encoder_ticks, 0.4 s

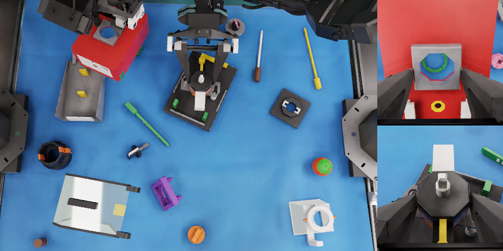R joints -34 44 -19 -131 -102 51, 113 -31 92, -87 2 -49, 4 100 -2, 48. L joints 33 8 6 -9 83 151, 195 164 169, -17 7 -98, 41 91 -1, 46. Camera -153 3 790, 22 -1 -97, 1 -100 1
1664,2551,1835,555,884,2628,48,2428,2139,2117,1946,2992,3765,46

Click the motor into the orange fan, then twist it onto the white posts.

1666,2556,1835,542,895,2618,5,2428,2139,2117,1946,2992,3765,1
